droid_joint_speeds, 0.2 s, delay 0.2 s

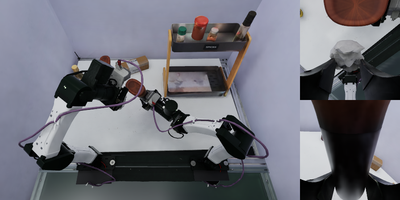R joints 52 87 40 47 3 -22, 303 47 213, 66 75 4, 69 -62 39, 54. L joints -38 77 110 -87 3 3, 196 154 342, 47 -39 -79, -64 -77 0, 49. Camera -161 19 949, 51 0 -86, 0 -100 0

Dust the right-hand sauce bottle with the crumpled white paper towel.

[0.09, 0.23, -0.11, 0.41, 0.11, -1.81, 0.85, -0.05, 0.13, -0.20, 0.16, -0.04, -0.04, 0.94]
